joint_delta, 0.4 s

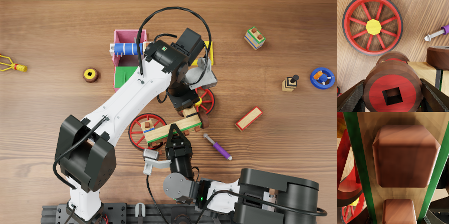R joints 77 100 21 62 66 -73, 225 9 133, 98 15 -12, 12 -1 99, 31. L joints -37 114 101 -69 12 29, 311 -25 155, -1 -26 -97, -92 -38 11, 51. Camera 20 23 905, 32 0 -95, -2 -100 -1

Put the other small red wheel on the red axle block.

R500500498502501496469 L501502507494500501522
